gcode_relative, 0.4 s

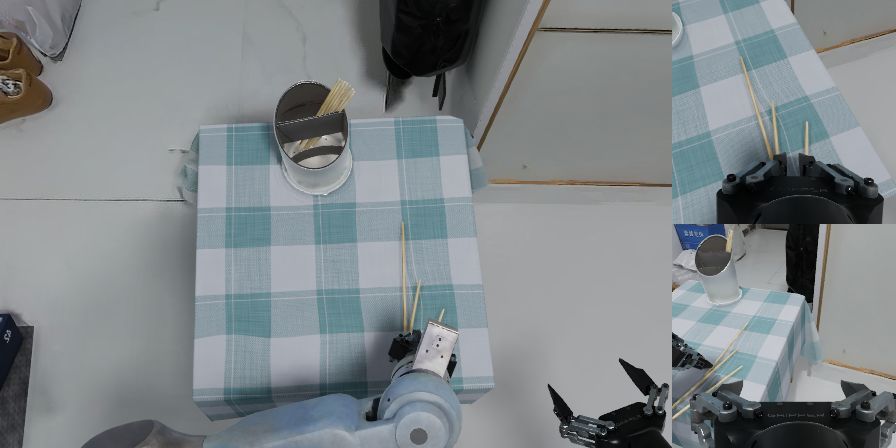R 302 -320 172, 77 24 -59, 29 -96 -1, 103. L 383 -126 55, 48 -16 -86, -39 -92 -5, 14. Camera 174 17 1129, 35 -1 -94, -4 -100 0

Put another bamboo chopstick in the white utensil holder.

T2 G91 G1 X-10.4 Y-7.7 Z-8.7 A1.5 B6.5 C-0.8 S14.0
